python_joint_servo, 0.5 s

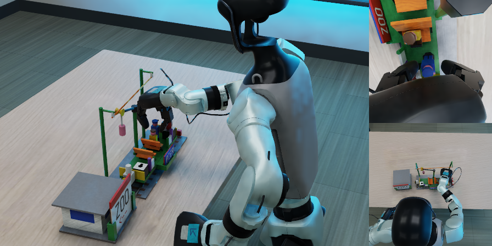R joints -48 -22 39 18 -62 54 27, 359 -130 77, 0 0 -100, 100 -2 0, 37, tips -12 58 127, -12 104 125, -47 42 56. L joints 43 69 -19 -8 -2 -32 32, 60 184 59, -6 -82 -57, 100 -7 0, 0, tips 8 77 122, 7 83 124, 46 40 54. Camera -291 1056 861, 37 -79 -50, -91 -42 0
right.servo_j([-0.836, -0.381, 0.683, 0.306, -1.088, 0.951, 0.477])
right.gripper.move(0.037)
right.move_thumb(-0.012, 0.058, 0.127)
right.move_index(-0.012, 0.104, 0.125)
right.move_middle(-0.047, 0.042, 0.056)
left.servo_j([0.753, 1.208, -0.325, -0.146, -0.032, -0.552, 0.550])
left.gripper.move(0.000)
left.move_thumb(0.008, 0.077, 0.122)
left.move_index(0.007, 0.083, 0.124)
left.move_middle(0.046, 0.040, 0.054)

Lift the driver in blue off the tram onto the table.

right.servo_j([-0.826, -0.381, 0.682, 0.307, -1.076, 0.945, 0.474])
right.gripper.move(0.035)
right.move_thumb(-0.012, 0.059, 0.127)
left.move_index(0.008, 0.084, 0.125)
